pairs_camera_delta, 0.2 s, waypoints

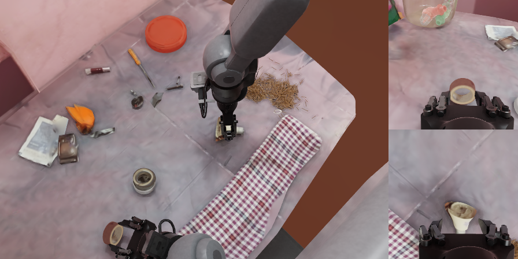R 88 -5 1049, 8 45 89, -4 -89 45, 72. L -178 239 905, -67 4 74, 34 -87 35, 48. Camera 968, 0 -45 -89

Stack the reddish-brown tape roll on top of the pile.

R: position x=+1 y=+6 z=+10 rotation rx=-0.3 ry=+0.1 rz=-0.5 grip=+1 | L: position x=+2 y=-19 z=-1 rotation rx=+1.2 ry=+8.8 rz=-1.6 grip=-45
